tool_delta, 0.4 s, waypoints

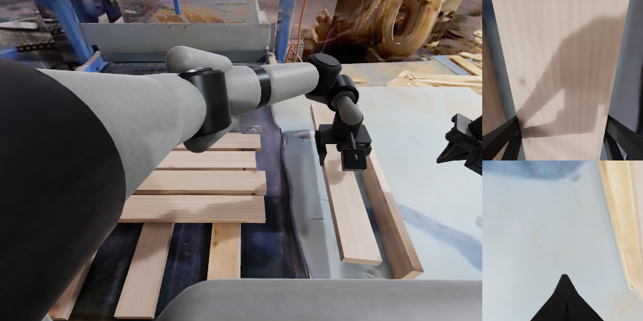R 463 387 388, -21 96 18, -83 -27 49, 0. L 239 425 417, 7 100 -1, -99 7 9, 67. Base. Camera 505, 0 71 70, 100 0 0

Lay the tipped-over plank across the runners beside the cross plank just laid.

R500501500500500499500 L503496497500500500459 B500500500
